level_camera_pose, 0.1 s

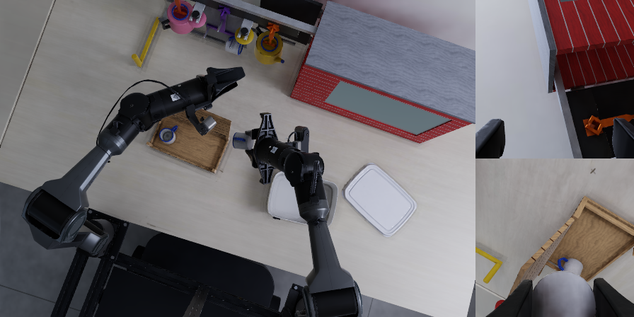R 32 1031 168, -45 82 36, -1 40 -92, 40. L -9 911 287, 91 17 38, -20 98 4, 74. Camera 1232, 0 99 12, 100 0 0
R508758292455582536499540408040 L498728322591517538480598504074

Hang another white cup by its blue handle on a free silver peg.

R514745304444564553465539415029
